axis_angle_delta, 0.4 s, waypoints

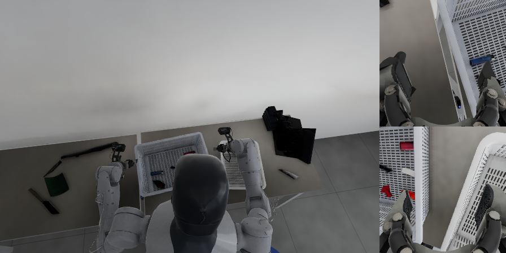R 526 -158 188, 35 39 -85, 34 -90 -27, 89. L 397 390 195, 63 -10 -77, 1 -99 13, 89. Camera -101 22 1428, 53 2 -85, 7 -100 2

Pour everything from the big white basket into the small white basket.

right position: 2.9 7.1 -1.4; rotation: 0.24 0.84 0.49 7.7; gripper: 6.4
left position: -4.0 -4.9 -2.2; rotation: -0.23 0.61 0.76 17.4; gripper: 6.4
